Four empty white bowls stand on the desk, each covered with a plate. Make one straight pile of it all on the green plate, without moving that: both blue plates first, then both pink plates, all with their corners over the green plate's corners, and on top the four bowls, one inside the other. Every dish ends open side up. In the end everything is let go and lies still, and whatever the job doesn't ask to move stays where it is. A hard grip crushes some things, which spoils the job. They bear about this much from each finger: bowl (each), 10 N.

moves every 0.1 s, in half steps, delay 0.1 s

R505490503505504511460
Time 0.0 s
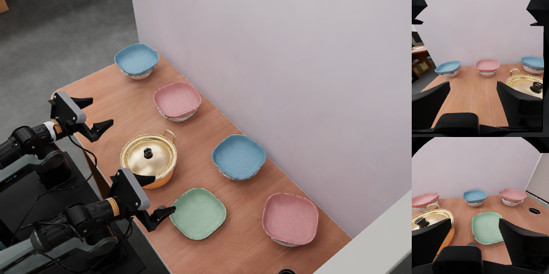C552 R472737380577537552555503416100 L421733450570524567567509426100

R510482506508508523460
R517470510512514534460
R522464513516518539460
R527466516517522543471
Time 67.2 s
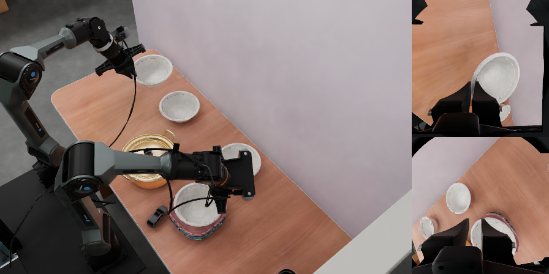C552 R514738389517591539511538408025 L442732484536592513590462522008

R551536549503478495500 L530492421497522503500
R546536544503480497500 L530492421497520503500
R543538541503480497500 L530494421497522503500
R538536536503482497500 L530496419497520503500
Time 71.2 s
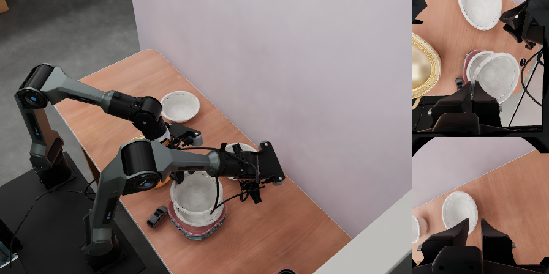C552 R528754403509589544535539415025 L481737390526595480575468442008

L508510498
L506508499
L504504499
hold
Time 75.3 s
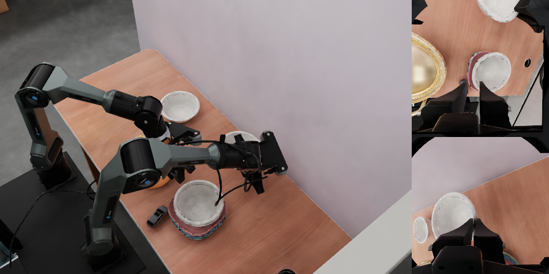C552 R530748407511588546536539415008 L480739393524595481575470441025

R475468473500512498500 L483484566498474500500
R471466464500514500500 L477488584498470500500
R468468461498516500500 L474492589499468502500
R465470457498516500500 L472494589500468502500
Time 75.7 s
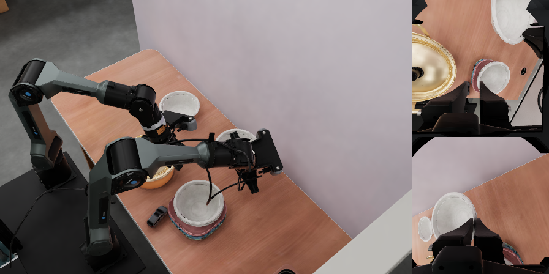C552 R526740403516588545531539413008 L477735405528595484582468453025

R460474456498516500500 L474498589500468502500
R460476454499516502500 L472500587500468500500
R460478454499518502500 L472504587500468500500
R458480453499518502500 L474504589500468500500
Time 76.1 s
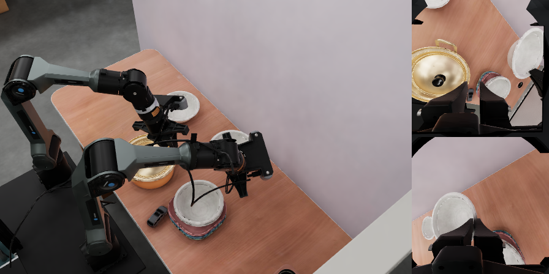C552 R520734396521588543524538411008 L473734419531595490589468469025

R457484451498516500500 L478508588500468500500
R457488451498516500500 L479510590500470498500
R455494451499516502500 L478514588500468498500
R455496451499516502500 L478516588500470498500
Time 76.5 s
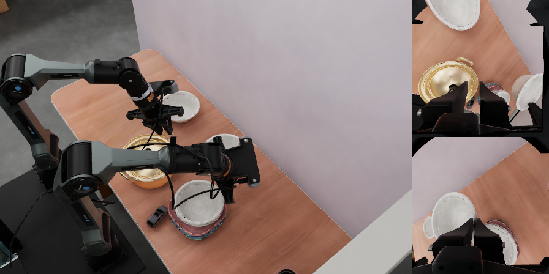C552 R513730389526588540516537409008 L469734433532595495593468485025

R455500449499516502500 L480520587500470498500
R455504449496516501500 L480522585499470496500
R455508449498516500500 L481528583499470496500
R455512449499516502500 L481532583499470496500
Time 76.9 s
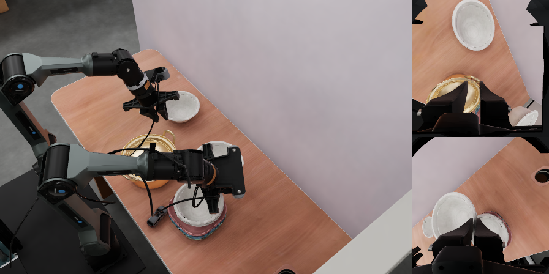C552 R506728381530588537508536407008 L465737447533594501594467502025

R455516449499516502500 L483538580499470496500
R455520451498516500500 L482544578498470499500
R456524453498514500500 L483550574498470499500
R463524460498512500500 L485550565498472499500
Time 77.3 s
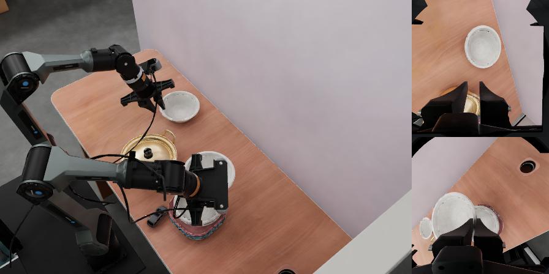C552 R499730373533588534499536407008 L462741460534594507592465517025

R473520467498508500500 L488544550498478499500
R482518476498506500500 L492540541496480499500
R485518481498504499500 L494536532496484499500
R488518486500504500500 L495534528496484499500
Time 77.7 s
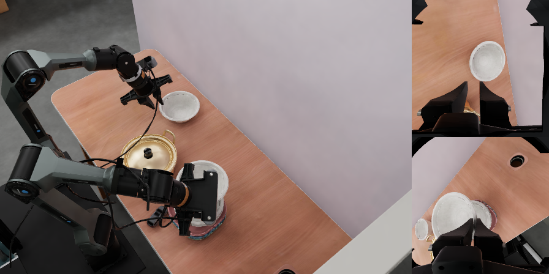C552 R494732368535589531494535407008 L460746467534593511589464527025

R491516488 L494532524498486500500
R495512489500504498500 L495530520498488500500
R499508494 L495524514498492500500
R499510494 L495524514498494500500
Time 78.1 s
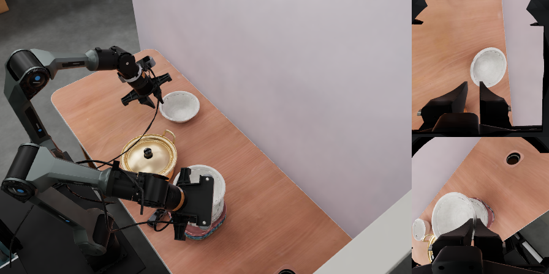C552 R493733366535589530493534406008 L460748470534593512588464531025

R499510494 L493524514498492500500
R496512493500504500500 L494528516498492500500
R497510495 L493526514496492501500
R499508496 L494522510496494501500
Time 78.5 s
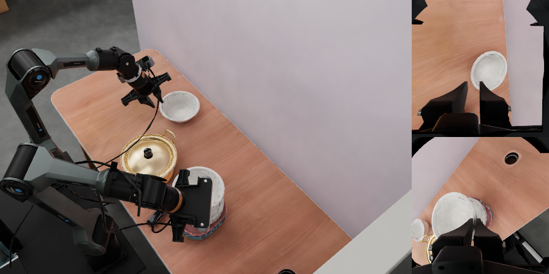C552 R492733365536589529492534406008 L459749472534593514587463534025

R501508498 L497518505
R501508498 L499516502
R502508500 L499516502
R502508500 L499516502
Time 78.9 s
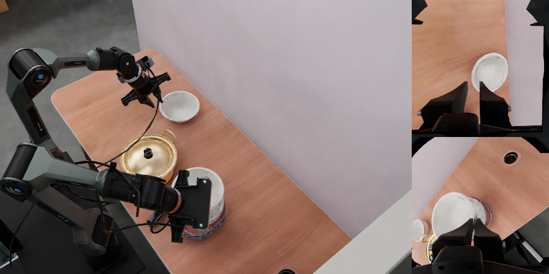C552 R492734365536589529492534406008 L459750472534593513586464535025

R502506500 L499512502
L498508500
hold
hold
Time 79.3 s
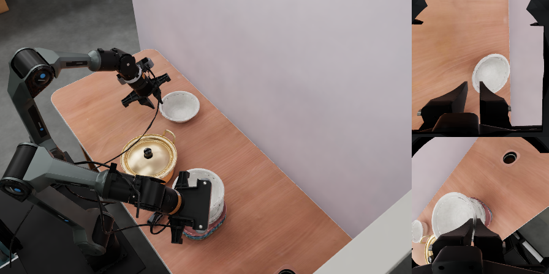C552 R492734365536589529491534406008 L458752473533593513586464536025

hold
hold
R500516502 L504512499502500500500
R500530502 L508522498504500499500
R501542504496498501500 L512532497506500499500
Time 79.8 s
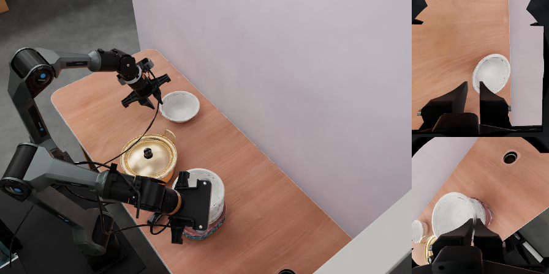C552 R492735365537588529491534407008 L458753473533593513586464536025

R501546504 L516536496506502499500
R501544506 L514534499
R501542504 L514530499504500499500
R501534504 L512522499
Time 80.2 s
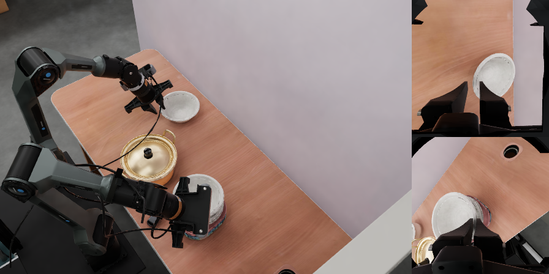C552 R492743365536589528491533406008 L460759473534593515586463535025

R501528504 L512518499
R501518504 L508512500
R501512504 L506506499
R501506504498498500508 L503502497502502500483
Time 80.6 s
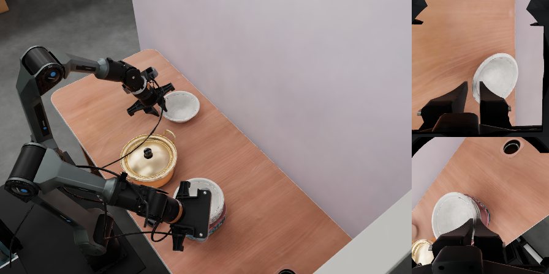C552 R492747365537589528491533406008 L461762473534593516586462535025

R499504502498498500508 L503500497502502500483
R499504502499500502505 L503500497500502500492
R496504501 L503500495
R498504500 L503500495
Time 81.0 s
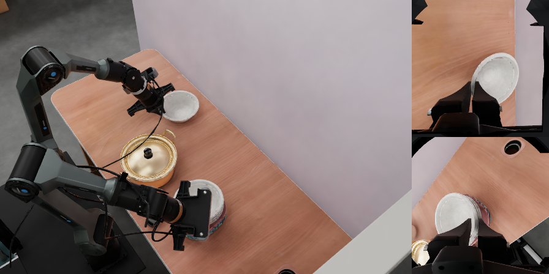C552 R492747366537589528492533406016 L461762473534592517586462535009

L503500497
R492486494 L501478498
R487468489 L501456498
R478446485500498500510 L500420500
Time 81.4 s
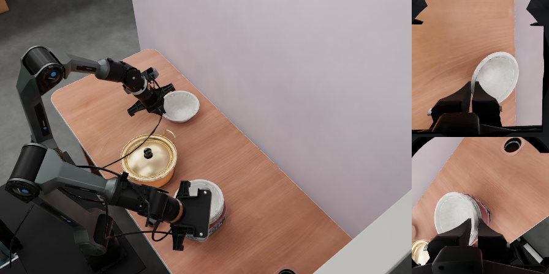C552 R491747365535589527491532406016 L462761473534593516586462534008

R474428479501498498510 L501390504
R480444486500498498505 L499414504
R488468493 L497450503
R493486498 L494482501
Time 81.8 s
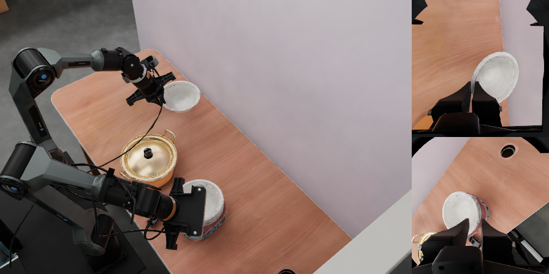C552 R488739363535589528491533406025 L463749473535593515586462534008

R498490499 L495488503
R500490498 L497488505
R500490498 L497488505
R500490498 L499490504
